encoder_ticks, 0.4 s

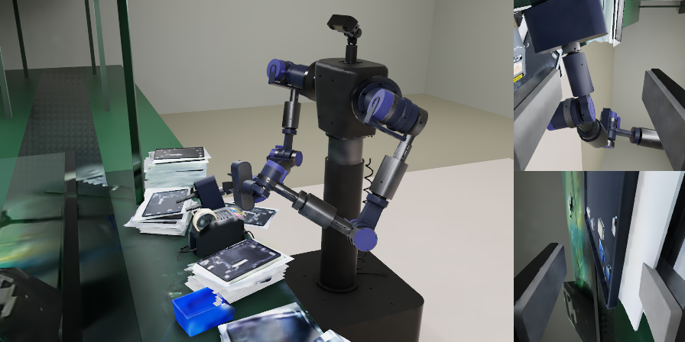R joints 108 -103 -107 -65 105 -46 -11, 596 -154 108, 94 -16 -31, -30 5 -95, 36. L joints 63 80 -80 -96 -79 74 -38, 458 97 288, 0 -97 -25, 0 -25 97, 46. Camera 936 1677 930, -32 -88 -34, -94 34 0
3274,874,832,1303,3241,1520,1924,36,2767,2956,1134,954,1145,2885,1619,46

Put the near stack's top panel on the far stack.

3270,880,793,1303,3250,1489,1942,35,2767,2956,1134,954,1145,2885,1619,46
